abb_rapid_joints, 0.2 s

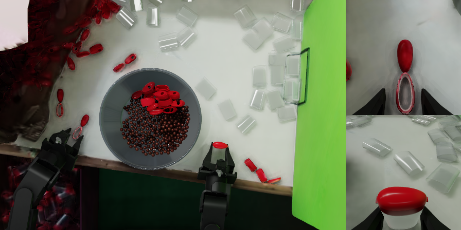R joints -14 2 23 -80 -6 -31 26, 541 -150 38, 91 -14 -39, -15 -99 1, 38. L joints 33 -31 -31 59 36 -24 -31, 582 258 13, 64 -38 -67, -52 -85 -1, 38. Camera 563 -22 1298, 6 0 -100, -2 -100 0
T_ROB_R: MoveAbsJ [-14.4,2.2,23.0,-79.8,-5.6,-30.5,25.6], vmax, fine, tool0;
T_ROB_R: g_MoveTo 38.4;
T_ROB_L: MoveAbsJ [32.9,-30.7,-31.1,58.8,36.2,-23.9,-31.1], vmax, fine, tool0;
T_ROB_L: g_MoveTo 37.6;

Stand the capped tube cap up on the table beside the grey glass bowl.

T_ROB_R: g_MoveTo 35.0;
T_ROB_L: g_MoveTo 36.3;
